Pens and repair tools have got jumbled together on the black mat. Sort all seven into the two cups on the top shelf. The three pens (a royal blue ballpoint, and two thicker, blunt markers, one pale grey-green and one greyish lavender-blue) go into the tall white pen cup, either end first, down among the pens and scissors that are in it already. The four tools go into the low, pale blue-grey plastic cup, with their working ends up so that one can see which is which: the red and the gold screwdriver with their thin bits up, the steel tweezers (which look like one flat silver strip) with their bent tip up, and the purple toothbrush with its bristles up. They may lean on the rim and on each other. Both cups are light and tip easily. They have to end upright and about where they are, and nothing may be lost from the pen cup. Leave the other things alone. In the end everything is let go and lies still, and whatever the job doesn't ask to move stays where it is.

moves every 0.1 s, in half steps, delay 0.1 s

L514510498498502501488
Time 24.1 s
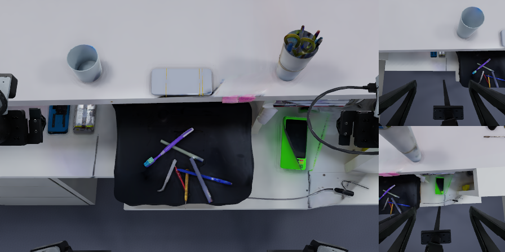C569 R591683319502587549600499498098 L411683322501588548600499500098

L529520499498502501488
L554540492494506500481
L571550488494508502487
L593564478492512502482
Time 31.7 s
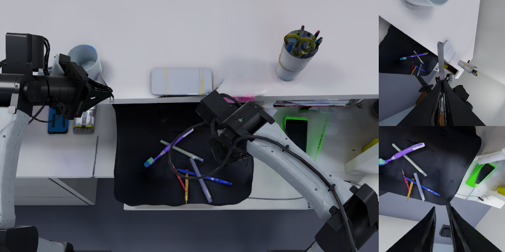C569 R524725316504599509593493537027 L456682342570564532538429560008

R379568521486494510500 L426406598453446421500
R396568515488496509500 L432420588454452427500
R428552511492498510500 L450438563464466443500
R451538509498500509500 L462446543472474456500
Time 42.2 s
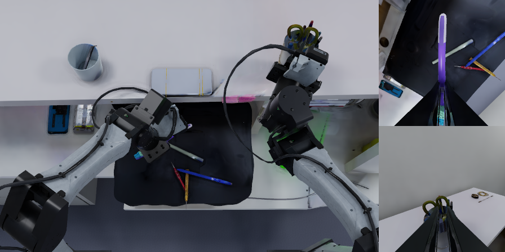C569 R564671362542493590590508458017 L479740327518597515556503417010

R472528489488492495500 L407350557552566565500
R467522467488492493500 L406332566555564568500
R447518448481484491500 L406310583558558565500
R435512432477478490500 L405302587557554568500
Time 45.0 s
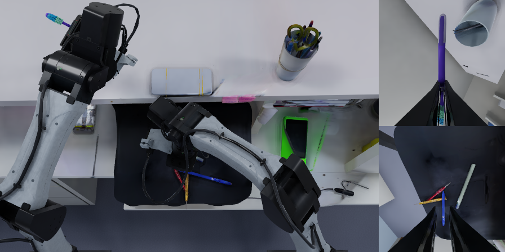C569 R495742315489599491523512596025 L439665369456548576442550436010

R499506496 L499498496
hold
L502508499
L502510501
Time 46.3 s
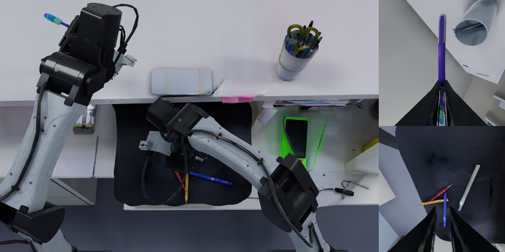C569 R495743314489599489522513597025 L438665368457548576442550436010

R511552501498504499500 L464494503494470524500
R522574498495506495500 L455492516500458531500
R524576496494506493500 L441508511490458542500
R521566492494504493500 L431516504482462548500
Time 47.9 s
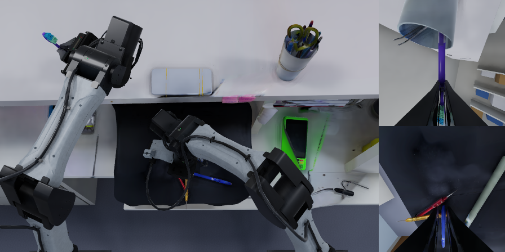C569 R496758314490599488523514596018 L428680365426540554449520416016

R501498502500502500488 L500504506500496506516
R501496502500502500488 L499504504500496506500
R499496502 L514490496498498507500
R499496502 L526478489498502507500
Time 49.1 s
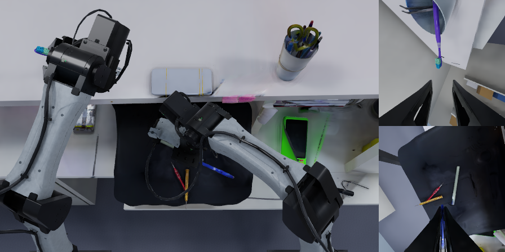C569 R498731320475597505539505592006 L422672353431552549474546415039

R575366557546572535500 L440562468537448405500
R581358557549576537500 L461568469529456414500
R582344559554578540500 L486560477521468430500
R585336563558578541500 L495548483516476444500
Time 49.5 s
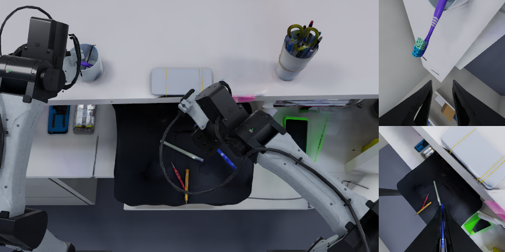C569 R507708329462583540568496573006 L408680348444571543523563426039

R585338563558580539500 L508530490511486464500
R589344564556580539500 L511514493507494478500
R591344565556582539500 L512504497505498486500
R599340563556582541500 L508500498504500491500
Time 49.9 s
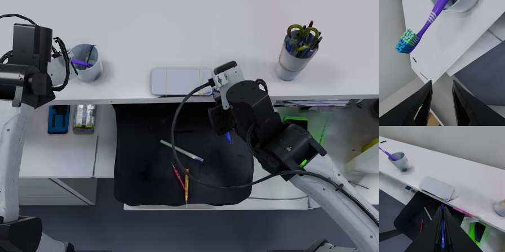C569 R515682340465555576590498543006 L408685346453578542539561431039

R603334560557582545500 L505498497502500493500
R605318555562584548500 L503498497
R603322545560578546500 L503496497
R597348539550572541500 L501498498
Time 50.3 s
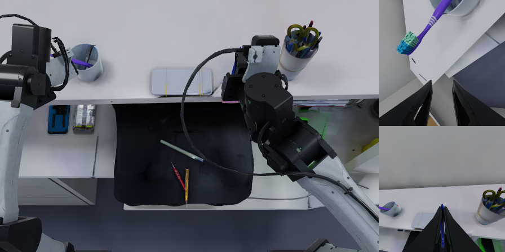C569 R526657352488521597598515509006 L409685346455578542541560432039

R577398527535558530500
R560426517525544523500
R545452505514530513500
R532464498510520508500
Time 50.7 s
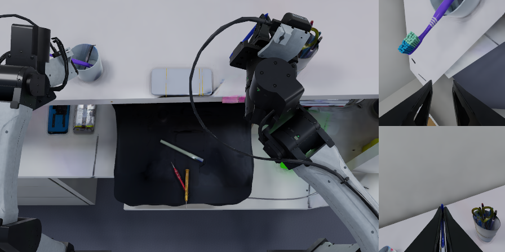C569 R534642358510503599595530490006 L409685346456579543541560432039

R523472494508514506500
R519476493505512505500
R517478494505510505500
R515478494505508505500
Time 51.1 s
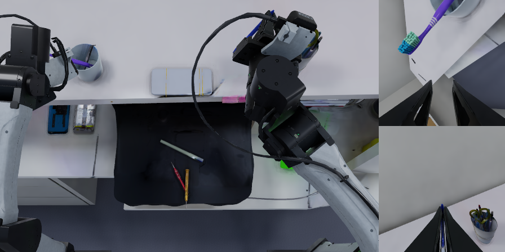C569 R536641358514501599594532486006 L409685346456579543541560432039

R511482495505506503500
R507486496
R503492497
R501496498
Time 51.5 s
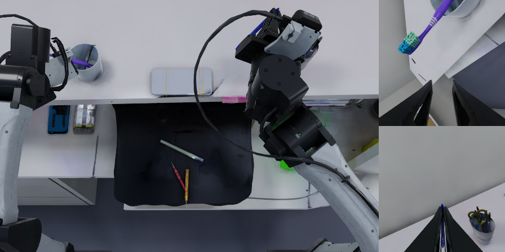C569 R538639358518499598593534484006 L409685346456579543541560432039

hold
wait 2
R517484494498498486500
R537468490499498471500
R562464500495498448500
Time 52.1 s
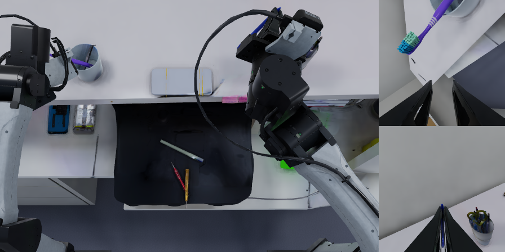C569 R539638358519499598593532482006 L409685346456579543541560432039

R577462509490498430500
R566476516489496428500
R547492521490494430500
R522524515491490449505
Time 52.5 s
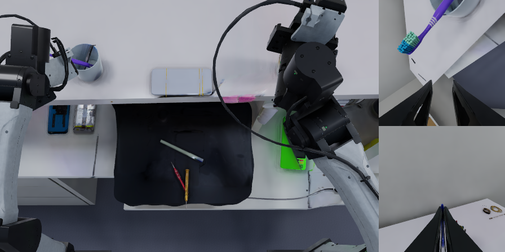C569 R553634361523497597597504477006 L409685346456579543541560432039

R510552508493490465500
R501578504490490478500
R499584502492492486500
R500584500494492491500
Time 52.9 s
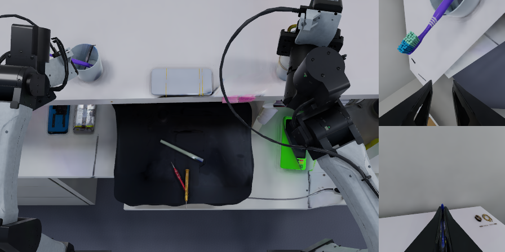C569 R557640363521495598597488478006 L409685346456579543541560432039

R501584498494494493500
R501584496495494495500
R501584496495494495500
R501586496495494495500
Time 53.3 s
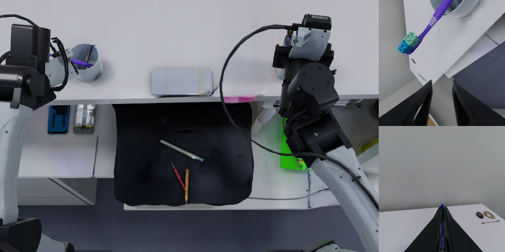C569 R557651363521495598597486479006 L409685346456579543541560432039

R501584496495494495500
R501592502493494496500
R500600506490494494500
R498592509488494493500
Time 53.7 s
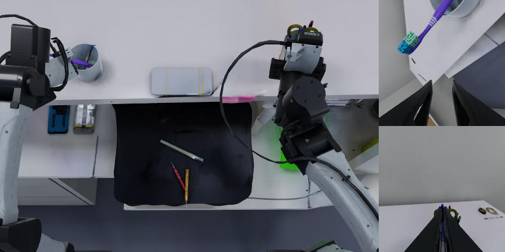C569 R558663364521495598597486479006 L409685346456579543541560432039

R496588509486494493500
R494556510490496494500
R496528507495496497500
R497516503497496497514
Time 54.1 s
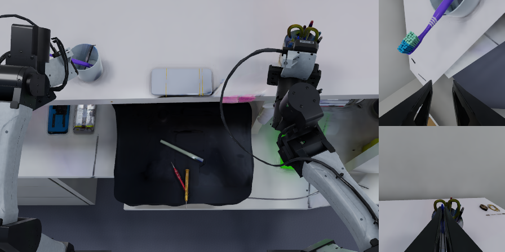C569 R559670365520496598597485479006 L409685346456579543541560432039

R496516501497496497509
R496518501495496497500
R496518499495496497500
R483512475493494496500
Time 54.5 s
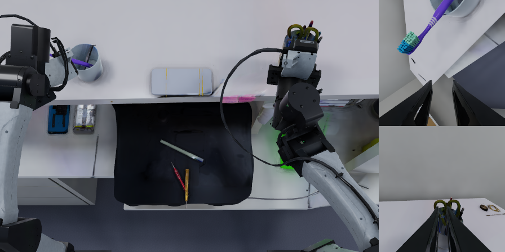C569 R559670365520496598597485479016 L409685346456579543541560432039

R468508450492490494500
R451508432486486493500
R433512427481480492500
R408558441466472488500
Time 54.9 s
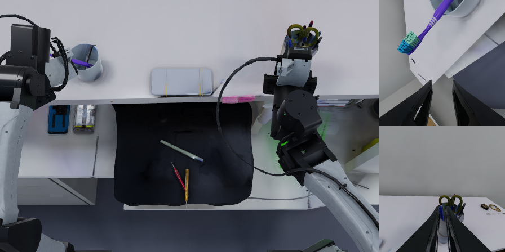C569 R553670358514501599597482486016 L409685346456579543541560432039

R386600458454464483500
R381614465449460480500
R382608469450458482500
R375602465451452486510
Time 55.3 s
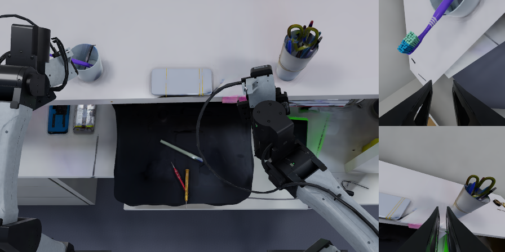C569 R538688350500528596594467510016 L409685346456579543541560432039

R363600459449448488510
R358608455447444487506
R355612451446440485500
R356614447444440484500
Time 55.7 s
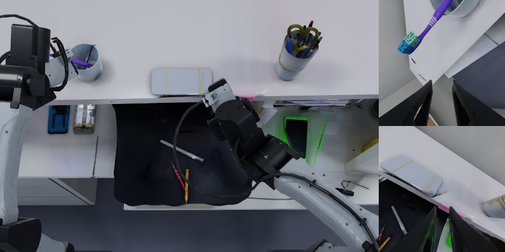C569 R519706345483557580582464543025 L409685346456579543541560432039

R355614445444438484500
R355612443446438485500
R358614440446440485500
R376608446454448489500
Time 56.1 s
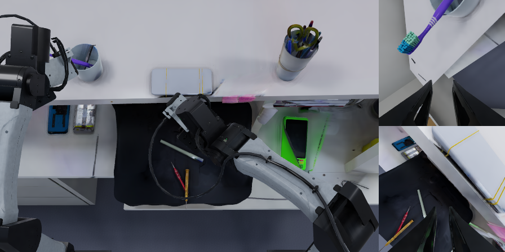C569 R499726338473581552562473574025 L409685346456579543541560432039

R394602451461454492500
R429578467475468498500
R452558482486478502500
R470530487493486504500
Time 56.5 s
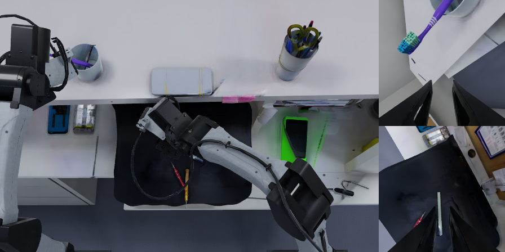C569 R486743334471590531546485588025 L409685346456579543541560432039

R476512488495490503500
R482504488497492503500
R483502490497494503500
R484506488497494503500
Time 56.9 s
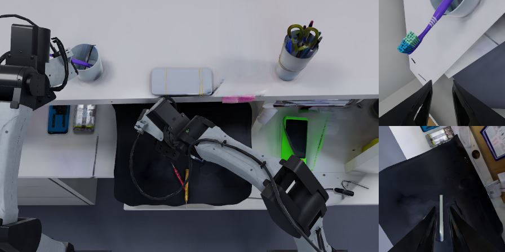C569 R484744334469590529544486589025 L409685346455579543541560432039

R484506488497494503500
R489506488496494501500
R491506490
R494502493
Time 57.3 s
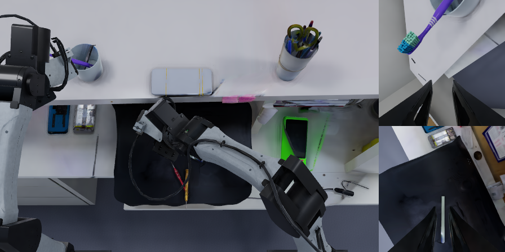C569 R483745333467590528542487590025 L409685346455579543541560432039

R499500496
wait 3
R519524508497506497500
R534546518495510495500
R535570524495514495500
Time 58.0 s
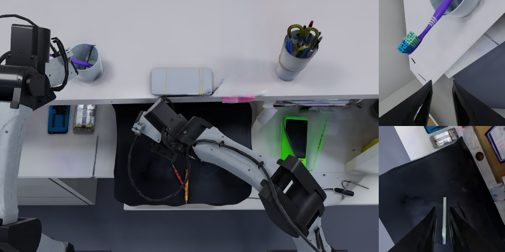C569 R482745333467590527541488590025 L409685346455579543541560432039

R536586528493516496500
R530588511492512494500
R519578493493506496500
R515560488495504497500
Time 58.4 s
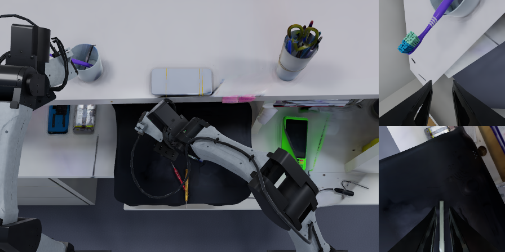C569 R483755336468591527543488589025 L409685346455579543541560432039

R518550489495506497500
R514530498496506499500
R507514504498506501500
R507508504498506501500
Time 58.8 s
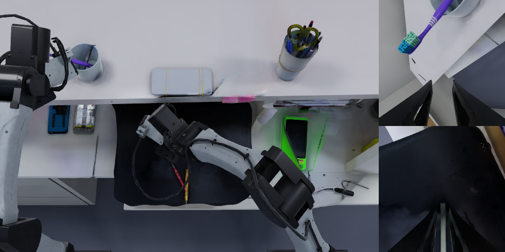C569 R483760336468591527543489589025 L409685346455579543541560432039

R507506504498506501500
R507506504498506501500
R505506505498506501500
R505506505498506501492
R505506505499506502492
R505504505500506500495
R505504503
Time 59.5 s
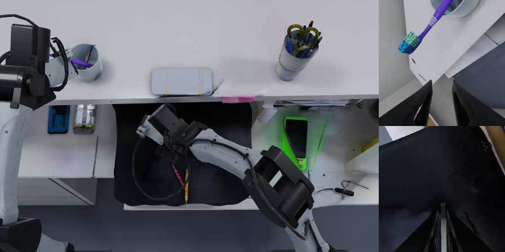C569 R483760336468591527544489589018 L409685346455579543541560432039

R504504501
R504504501
R504504501
R504504501
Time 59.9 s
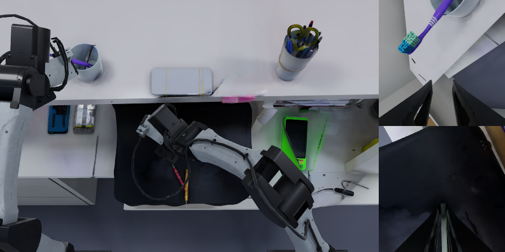C569 R483760336468591527546490588018 L409685346455579543541560432039

R504504499500500500489
R504504499500500500489
R505504497
R505506495
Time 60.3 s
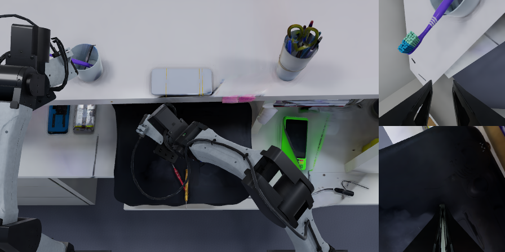C569 R482760336467590528546490588008 L409685346455579543541560432039

R505504497
R503502497
R503502497
R503502497
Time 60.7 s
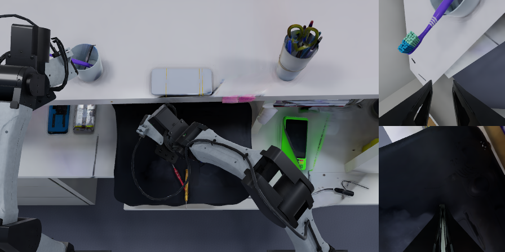C569 R483760336467590528546490588007 L409685346455579543541560432039

R496458501503500503500
R489414505506500507500
R491380498508502508500
R487348499512506513500
R514322521522518527500 L516510490499496496486
R543314536526530537500 L534522479497494490486
